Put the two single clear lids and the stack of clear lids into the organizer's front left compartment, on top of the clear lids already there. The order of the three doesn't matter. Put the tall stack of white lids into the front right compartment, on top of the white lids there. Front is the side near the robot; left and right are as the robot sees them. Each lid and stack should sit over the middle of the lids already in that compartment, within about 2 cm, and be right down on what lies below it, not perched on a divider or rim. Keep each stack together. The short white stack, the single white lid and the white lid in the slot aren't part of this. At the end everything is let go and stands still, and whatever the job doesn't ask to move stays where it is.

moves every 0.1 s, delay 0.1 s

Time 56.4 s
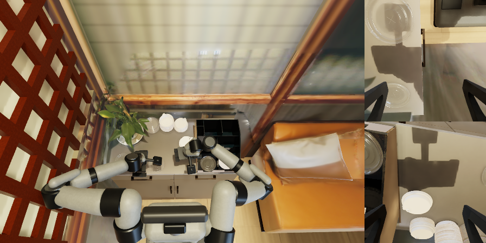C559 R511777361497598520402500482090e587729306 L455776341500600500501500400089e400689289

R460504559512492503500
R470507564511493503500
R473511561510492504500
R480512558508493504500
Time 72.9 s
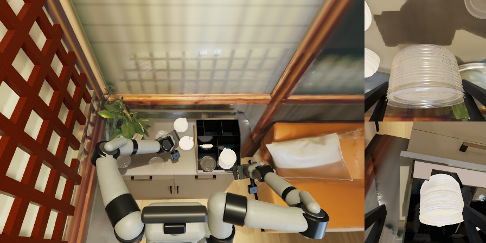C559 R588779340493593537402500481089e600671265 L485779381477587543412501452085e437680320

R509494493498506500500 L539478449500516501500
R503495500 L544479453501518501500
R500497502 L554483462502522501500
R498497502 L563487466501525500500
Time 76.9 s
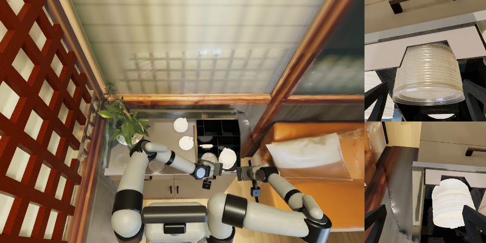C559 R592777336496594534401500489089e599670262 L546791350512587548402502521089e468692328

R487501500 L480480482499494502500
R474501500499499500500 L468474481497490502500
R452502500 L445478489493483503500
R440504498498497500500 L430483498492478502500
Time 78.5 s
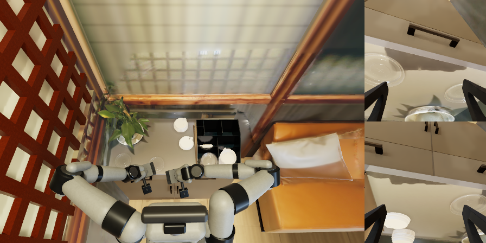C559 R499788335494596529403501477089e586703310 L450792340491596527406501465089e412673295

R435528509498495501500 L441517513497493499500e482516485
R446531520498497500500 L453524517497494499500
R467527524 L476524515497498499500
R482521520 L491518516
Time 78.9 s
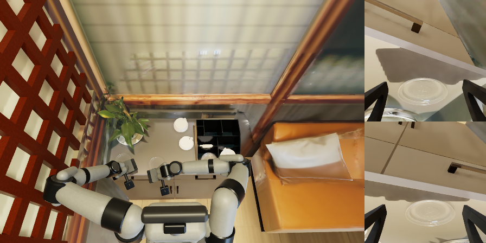C559 R476799342493596527404501473089e567719322 L426799346488596524410500456089e407678291

R492511509 L502509510
R498506503 L503503502
R498502498 L503500497
R498502498 L502500497
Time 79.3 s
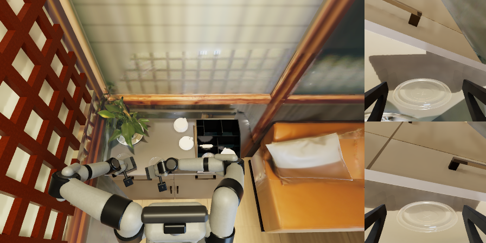C559 R474802346494596526404501473089e562721323 L425802350488596524410500457089e408681294

R498502498 L502500497
R498502498 L503500498
R499501498 L502500499
hold
hold
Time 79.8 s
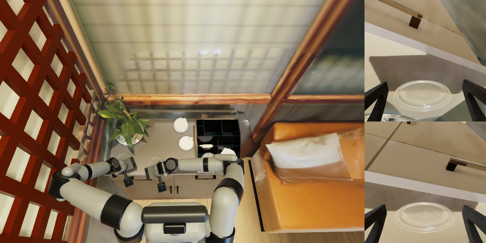C559 R474803345493596525404500472089e561722323 L425802350489597523410500457089e408681295

hold
R499506504 L501505503
R498512507 L501510507
R497510512 L498511511
R496504515 L497509513
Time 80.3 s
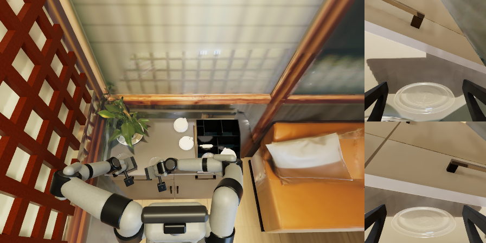C559 R473806347493597525404500472089e560723324 L425804351489597523410500456089e408683296

R495499515 L496505513
R497500512 L496503512
R498500510 L496502510
R498499511 L496501509
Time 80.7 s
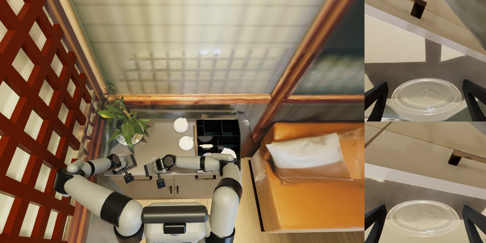C559 R471806351493596526404500472089e558723324 L424806356489597523410500456089e409685299

R498499506 L496501507
R500500503 L496501507
L498501505
L499501502
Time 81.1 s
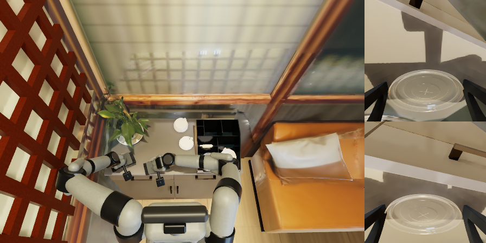C559 R471806353493596526404500472089e557723325 L422806359489597523410500456089e410686300

hold
hold
hold
hold
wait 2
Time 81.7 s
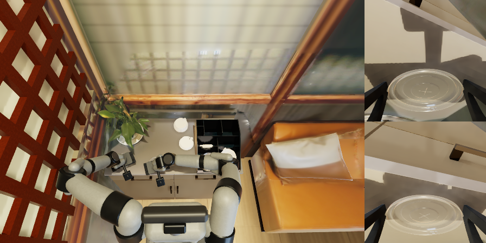C559 R471806353493596525404500472089e556723325 L422806359489597523410500456089e410686300

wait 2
R500500500500500500495 L500500501500500500495
R499500501500500500495 L500500501500500500495
R499500501500500500492 L500500501500500500492
R499500500500500500492 L500500501500500500492
R501489500500500500492 L502488500500500500492
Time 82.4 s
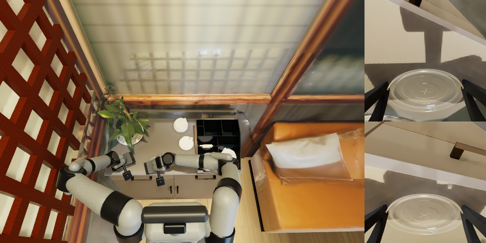C559 R471806354493596526404500472085e557723325 L422806359489597523410500457086e410686300

R501478500500500500495 L505476498500501500506
R514466500501502500495 L523469496501504501500
R529462500501505500506 L536469495501506502500
R551467500501510499500 L557476492500508501500
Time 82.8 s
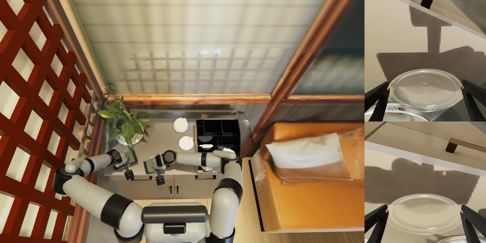C559 R473796352492597525404499473085e561718325 L429798358491597523408501460086e410681298

R564471503501513499500 L566479495501510501500
R571475501500514498500 L571481494501511501500
R571475501500514498500e550470465 L572482493501511501500
R569478502501515499500e545471460 L571482494501511501500
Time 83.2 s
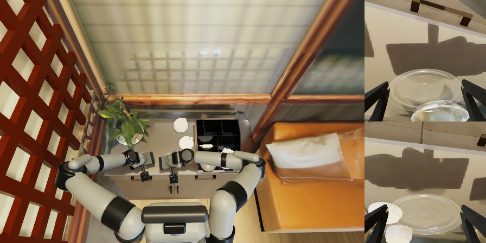C559 R496785352496597526401499488085e580706317 L456791354494597523404501473086e414677302

R571485500500516499500 L572481495501511500500
R574494499499518499500 L566483495501510501500
R573496502500518500500 L559486494501509501500
R564502502500515500500 L543489496501507501500e515506515
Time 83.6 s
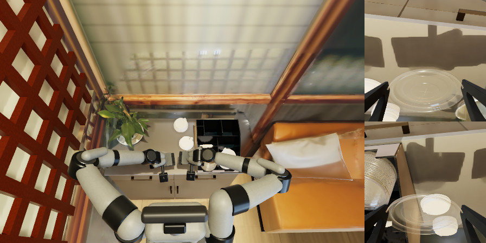C559 R523779354502596526401499510085e594694302 L484784352498597524401501488086e422678310

R557506501500511499500 L531491497501505501500e511506511
R540508500500506499500 L513497498
R531510499 L502501499
R517508498
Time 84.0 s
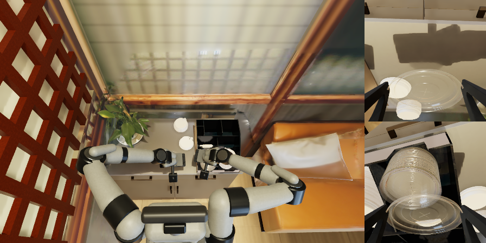C559 R542780355505596527403499523085e599688292 L495781351500597525400502494086e426679314

R507505497 L498500501
R502502498 L498500501
R501502498 L498499502
R501502498 L499499501
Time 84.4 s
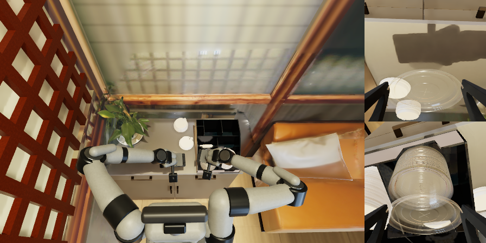C559 R545781355506596527403499524085e600687290 L495781352499597525400501494086e426679314

R501502499
R501502499
R501502499
hold
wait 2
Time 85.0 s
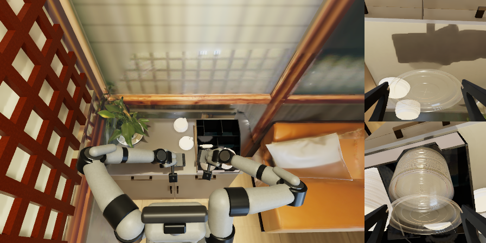C559 R545781355506596526403500523085e600688290 L495781352499597525400501494086e426679314

hold
R501505497
R502511493
R502514493
R501512498
R500508502
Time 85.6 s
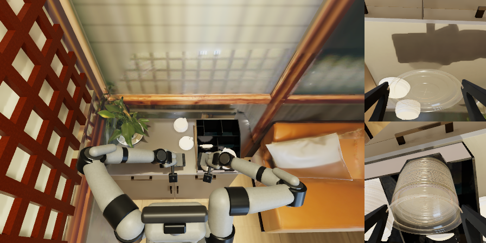C559 R546786353506596526403500523085e600689290 L495781352499597525400501494086e426679314

R499507501
R497504500
R498502501
R498500501
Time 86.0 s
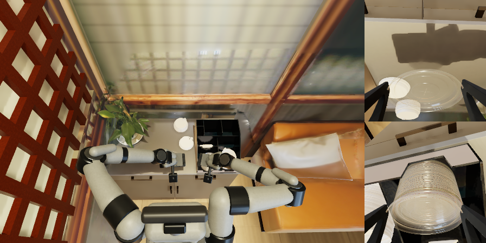C559 R546788353506596526403500523085e600690291 L495781352499597525400501494086e426679314

R498500501
R498499501
R498499501
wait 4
R499500500500500501514
R499500500500500500506
R500500499500500500505
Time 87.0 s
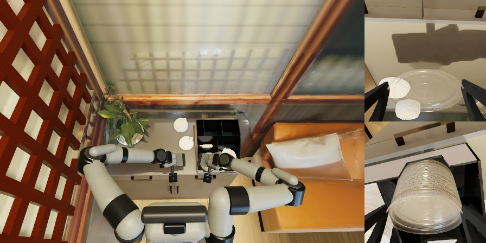C559 R546788353506596526403500523087e600690291 L495781352499597525400501494086e426679314

R500500498
R500498494
R499495491
R497489487
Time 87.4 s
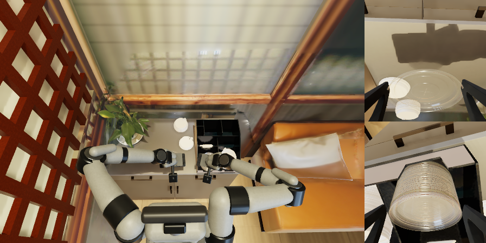C559 R545788352505597526403499523089e600690290 L495781352499597525400501494086e427679314

R498484487
R511479485501498499500 L512498498500503500500
R524478484502495499500 L524495496500505500500
R549484486503491499500 L546492495500510499500
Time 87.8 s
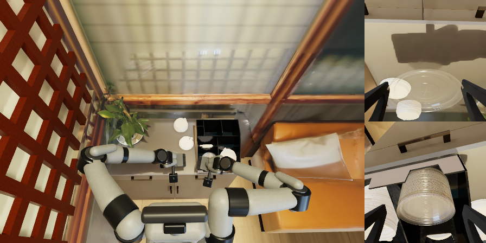C559 R546782346504596526402499521089e601684284 L497781351499597525400500496086e428680315

R563491487504488499500 L560490494500513499500
R574495487503489498500 L570494494499515500500
R576495486503489497500 L573499493498515500500
R564495488503490498500 L571503495498513500500
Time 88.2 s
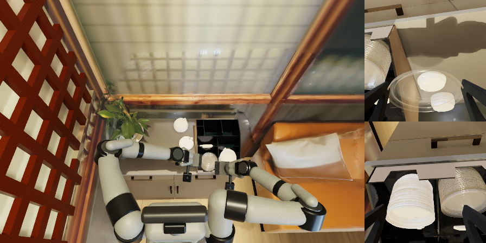C559 R569778341499595532400498503089e601674270 L520777352504596527401500513086e441683323

R555496488502491499500 L566505495497511500500
R541498490501493499500 L550507494497507500500
R531499492501495499500 L537508493498503500500
R516500495 L518507493
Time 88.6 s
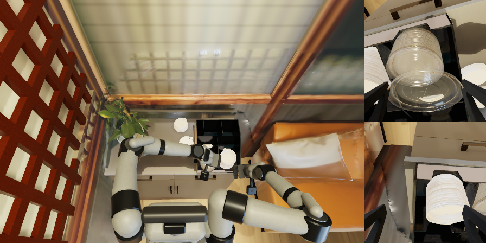C559 R588777338496594535401500490089e600670263 L543778352507596526403501524086e458690329

R507501497 L506504497
R501501498
R501501498 L499501499
R501501498 L498501499
R501501498 L498502499
L499501498
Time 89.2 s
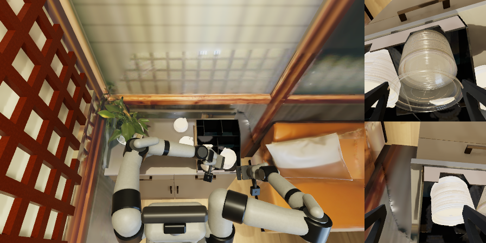C559 R591777337496594535401500489089e599669263 L546779351507596525403501525086e462692329

hold
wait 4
L499507504
L498513508
L499516507
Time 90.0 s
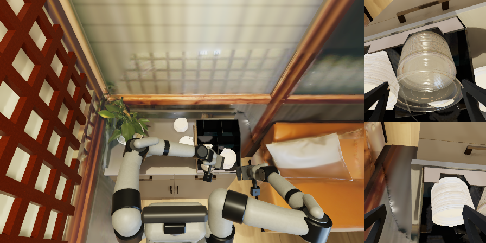C559 R591777337496594535401500489089e599669263 L545781352506597524403500524086e462693329

L502515501
L505511498
L505509500
L504505501
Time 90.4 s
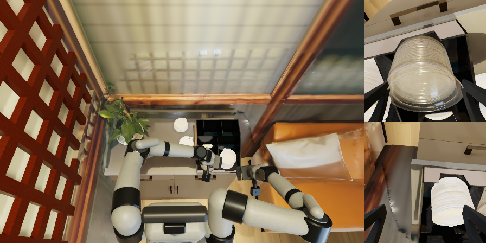C559 R591777337496594535401500489089e599669263 L544787353505597524403500524086e462696329

L504502500
L503500500
L503499501
L503499501
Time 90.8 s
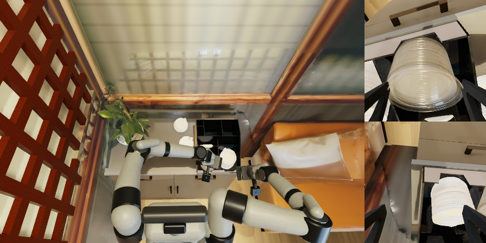C559 R591777337496594535401500489089e599669263 L545788353506597524403500524086e463696329

L502499501
hold
hold
hold
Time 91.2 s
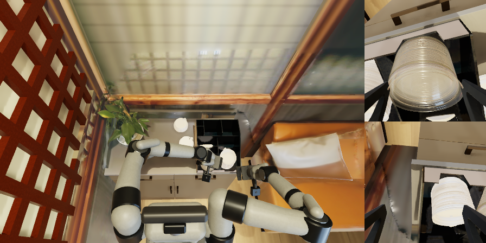C559 R591777337496594535401500489089e599669263 L545787353507597524403500525086e463696329

hold
L500500500500500500514
hold
L500500499
L500500498
L499498494
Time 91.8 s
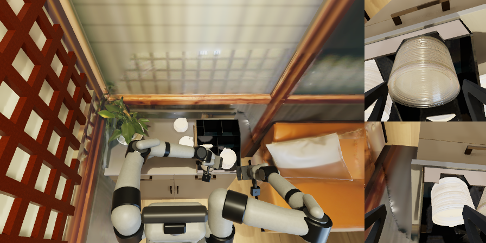C559 R591777337496594535401500489089e599669263 L545787353507597524403500525089e463696329

L498495491
L495489488
L491485490
L489478484
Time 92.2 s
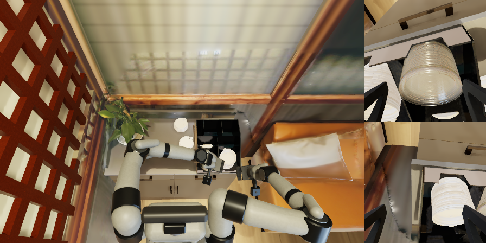C559 R591777337496594535401500489089e599669263 L546784348509597524404502527089e461694329

L489472479
L490475480
L491480485
L493490493
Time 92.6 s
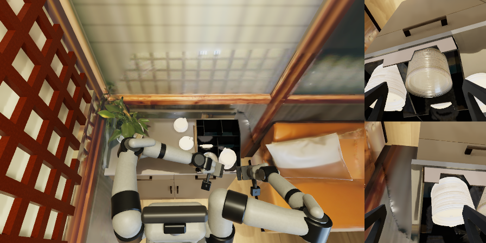C559 R591777337496594535401500489089e599669263 L543776339508597524404501527089e457688328

L495496499
L497499503
L497499502
L497499502
L497499502
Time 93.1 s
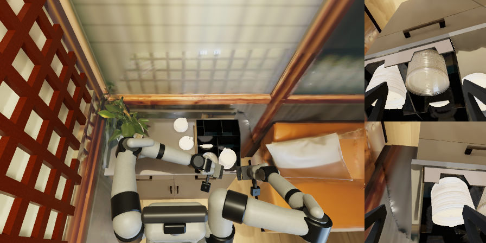C559 R591777337496594535401500489089e599669263 L542774338508597524404501527089e456687328

L498499502
hold
hold
hold
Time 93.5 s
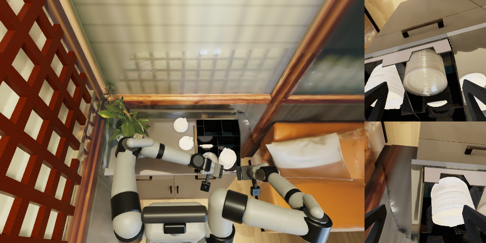C559 R591777337496594535401500489089e599669263 L542774338507597524403501526089e456687328

hold
hold
hold
hold
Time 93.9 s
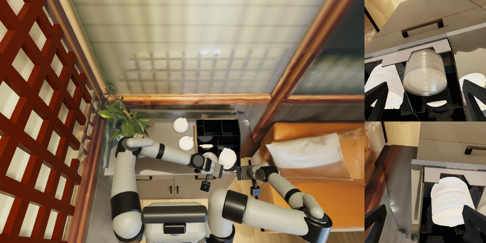C559 R591777337496594535401500489089e599669263 L542774338507597524403501526089e456687328

hold
hold
hold
hold
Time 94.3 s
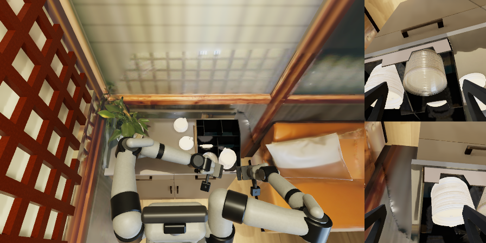C559 R591777337496594535401500489089e599669263 L542774338507597524403501526089e456687328

hold
hold
